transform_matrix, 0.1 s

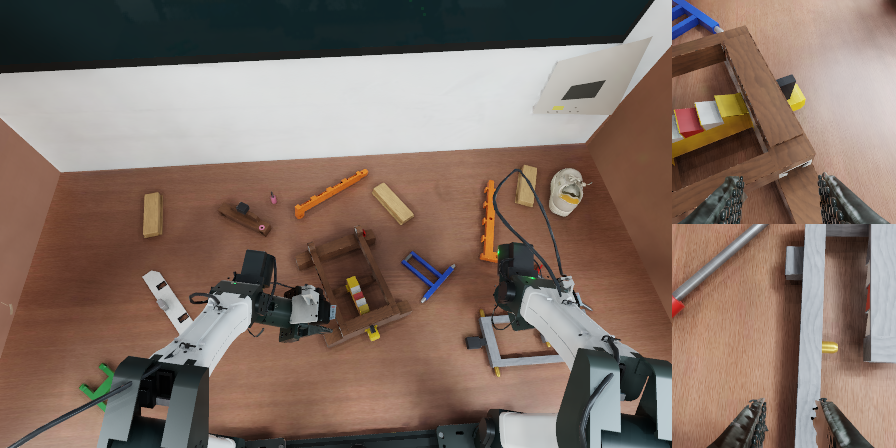R 248 -401 69, 7 -59 -80, -100 -3 -6, 22. L 243 55 109, -9 -82 -57, -99 11 0, 37. Camera 57 43 865, 48 -3 -88, -7 -100 -1
right matrix: -0.006 -0.998 0.065 0.248 -0.804 -0.034 -0.594 -0.401 0.595 -0.056 -0.802 0.069; gripper: 0.022
left matrix: -0.064 -0.994 -0.088 0.243 -0.567 0.109 -0.816 0.055 0.821 -0.002 -0.571 0.109; gripper: 0.037

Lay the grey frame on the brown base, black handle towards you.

right matrix: 0.008 -0.999 0.045 0.240 -0.815 -0.033 -0.579 -0.399 0.579 -0.031 -0.814 0.062
